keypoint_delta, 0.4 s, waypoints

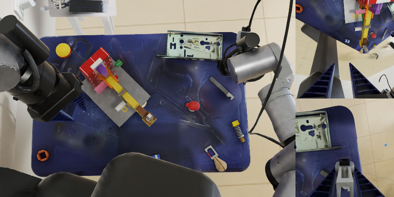R 271 1121 296, 4 97 25, 99 0 -13, 38. L -161 828 121, 30 93 -19, 76 -11 65, 34. Camera 1166, 0 98 18, 100 0 0

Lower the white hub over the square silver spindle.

R490449504518500489442504495 L500499501497501497503500502
